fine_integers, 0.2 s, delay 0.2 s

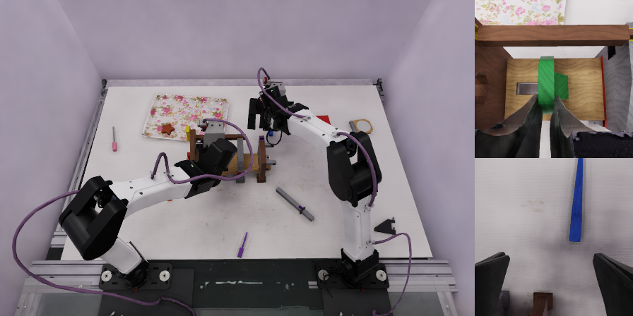R 486 -80 86, 68 9 -73, 1 -99 -11, 85. L 336 90 122, 86 1 -50, 2 -100 1, 14. Camera -189 24 952, 53 -1 -85, 0 -100 0
48616,-8046,8606,-28227,450,-11090,8541,33594,8969,12164,-27206,-270,-15642,1394

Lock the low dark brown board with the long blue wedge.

48597,-10531,6844,-29357,677,-11474,8620,33595,8966,12165,-27212,-268,-15645,0
